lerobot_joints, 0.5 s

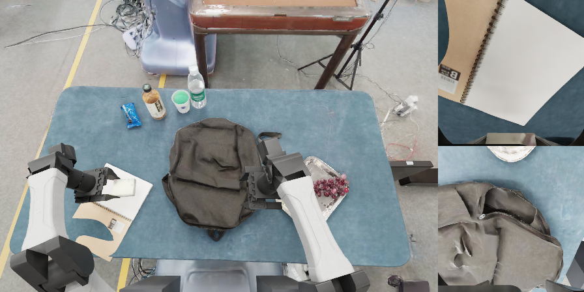R joints 14 112 107 -84 -11 103, 353 -83 162, -2 20 -98, -100 -2 2, 74. L joints 24 125 111 -81 11 -68, 383 337 95, 0 -21 -98, 100 4 -1, 55. Camera 200 -17 885, 39 1 -92, -1 -100 -1
{"right_j1.pos": 14.3, "right_j2.pos": 111.7, "right_j3.pos": 107.2, "right_j4.pos": -83.8, "right_j5.pos": -11.4, "right_j6.pos": 103.2, "right_grip.pos": 100, "left_j1.pos": 23.8, "left_j2.pos": 124.9, "left_j3.pos": 111.1, "left_j4.pos": -81.5, "left_j5.pos": 11.3, "left_j6.pos": -68.5, "left_grip.pos": 74}

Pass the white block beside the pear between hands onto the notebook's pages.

{"right_j1.pos": 14.3, "right_j2.pos": 111.7, "right_j3.pos": 107.3, "right_j4.pos": -83.8, "right_j5.pos": -11.4, "right_j6.pos": 103.2, "right_grip.pos": 100, "left_j1.pos": 29.1, "left_j2.pos": 132.9, "left_j3.pos": 115.6, "left_j4.pos": -77.9, "left_j5.pos": 11.3, "left_j6.pos": -61.5, "left_grip.pos": 54}
